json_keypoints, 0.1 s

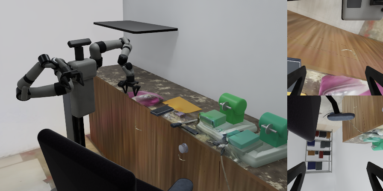R 318 -255 308, 79 -1 -61, 1 100 -1, 89. L 338 182 149, -1 0 -100, -100 0 1, 89. Base. Camera 1583 -1169 801, -60 72 -34, 77 64 0
{"right": {"points": [223.2, -253.6, 381.6, 317.5, -309.7, 308.6, 318.9, -200.7, 308.1]}, "left": {"points": [340.0, 182.0, 269.1, 283.5, 182.3, 149.9, 392.8, 182.2, 148.3]}, "base": [0.0, 0.0, 0.000]}

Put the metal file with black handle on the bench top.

{"right": {"points": [223.2, -253.5, 381.4, 317.5, -309.7, 308.3, 318.9, -200.6, 307.8]}, "left": {"points": [340.1, 182.0, 269.2, 283.7, 182.3, 150.0, 393.0, 182.2, 148.4]}, "base": [9.2, 3.8, -0.013]}
